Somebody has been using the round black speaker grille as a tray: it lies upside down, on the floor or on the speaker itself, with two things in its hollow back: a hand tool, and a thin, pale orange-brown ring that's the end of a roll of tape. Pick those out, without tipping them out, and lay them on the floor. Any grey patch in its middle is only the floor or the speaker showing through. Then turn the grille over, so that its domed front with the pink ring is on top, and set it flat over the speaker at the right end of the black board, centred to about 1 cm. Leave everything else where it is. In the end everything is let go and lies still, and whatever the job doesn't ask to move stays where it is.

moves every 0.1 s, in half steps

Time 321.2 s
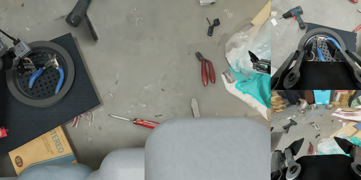C577 R602756346476559577596502529102e641709199 L418784343541585533562500422049e387691232

L498530508
L497516503
L499506502
hold
hold
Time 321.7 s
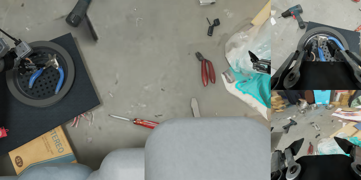C577 R602756346476559577596502529102e641709199 L418787344542585533563500422049e388695233

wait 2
L505514497
L509528496500504500500
L510548494
L507558498500504500500
L502550499
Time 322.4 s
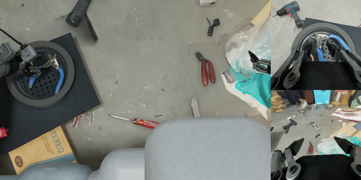C577 R602756346476559577596502529102e641709199 L419795343542585532560500420049e390700234

L500536500
L498520501
L500514500
L499506502500500500460
L499502502500500500460
